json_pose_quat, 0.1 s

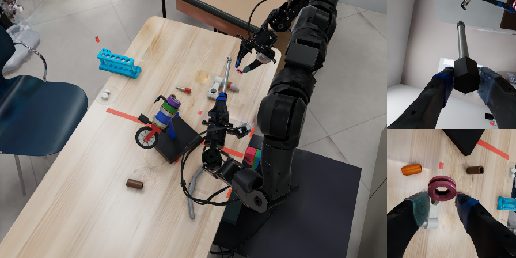R 187 -187 207, 39 57 -72, 81 16 56, 25. L 193 -9 260, 20 -94 28, 4 -28 -96, 21. Camera -20 739 1240, 21 -52 -83, -93 -38 0
{"right": {"position": [0.187, -0.187, 0.207], "rotation": [0.003, -0.530, -0.762, -0.372], "gripper": 0.025}, "left": {"position": [0.193, -0.009, 0.260], "rotation": [0.077, -0.066, 0.597, -0.796], "gripper": 0.021}}

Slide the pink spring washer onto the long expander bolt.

{"right": {"position": [0.203, -0.203, 0.248], "rotation": [0.009, -0.441, -0.780, -0.445], "gripper": 0.000}, "left": {"position": [0.192, -0.008, 0.261], "rotation": [0.078, -0.067, 0.594, -0.798], "gripper": 0.000}}
